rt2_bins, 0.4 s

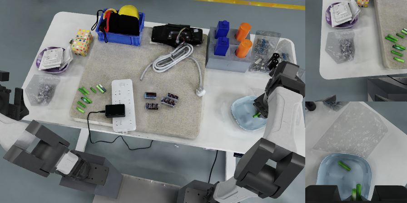R 336 -355 93, 23 -32 -92, -74 -67 5, 13. L 115 467 173, 56 -1 -83, 1 -100 1, 73. Camera -59 -45 873, 41 10 -91, 23 -97 0

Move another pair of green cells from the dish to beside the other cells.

0 122 139 140 132 124 131 255 128 128 128 128 128 128 2
